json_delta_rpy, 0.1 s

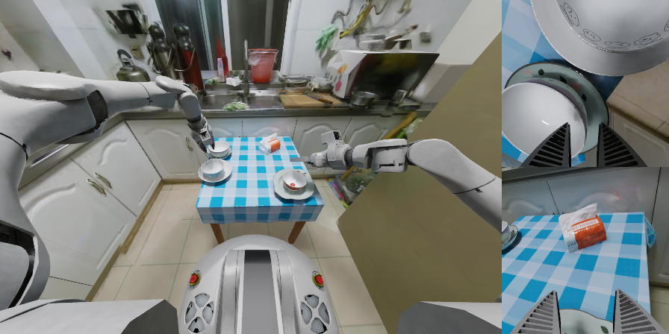R 568 -206 108, 69 38 -61, 34 -92 -18, 70. L 714 269 61, 36 1 -93, -51 84 -19, 35. Base. Head 0 42. Camera 41 25 535, 74 0 -67, 1 -100 1

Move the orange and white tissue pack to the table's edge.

{"right": {"position": {"x": 14.3, "y": 3.5, "z": -2.3}, "rotation": {"roll": -0.5, "pitch": -0.8, "yaw": 1.0}, "grip": 0.68}, "left": {"position": {"x": -0.7, "y": -0.4, "z": -1.1}, "grip": 0.30}}
